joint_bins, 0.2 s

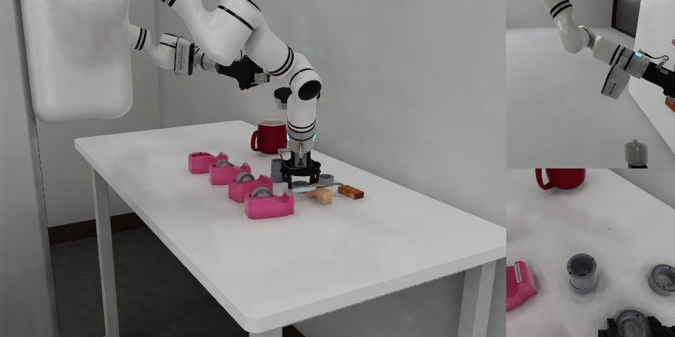R joints 54 104 43 31 110 -36 -244, 468 -73 20, 30 48 -83, 85 -53 0, 42. L joints -25 -90 -67 -57 32 -55 199, 455 86 245, 47 -87 -17, -8 15 -98, 3. Camera -184 -1149 440, 42 86 -29, 90 -44 0

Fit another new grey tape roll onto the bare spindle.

129 128 129 127 129 127 127 0 128 128 128 128 128 128 128 0
